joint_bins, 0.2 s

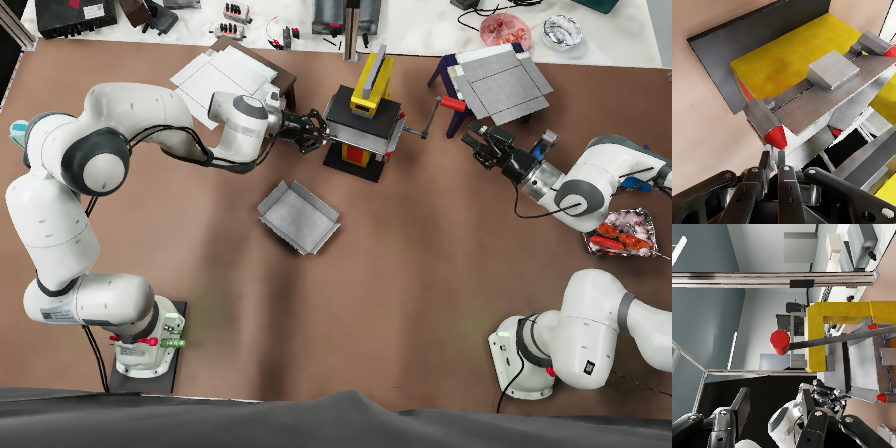R joints -108 51 119 -159 130 154 -91, 449 -296 370, 61 79 0, 0 0 -100, 51. L joints 2 31 -40 -114 -84 152 -8, 527 45 183, 9 -86 -49, 78 -25 57, 11. Camera -145 14 1286, 35 0 -94, 5 -100 2

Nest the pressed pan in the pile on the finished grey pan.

128 128 128 128 128 128 128 149 128 128 128 128 130 128 125 13
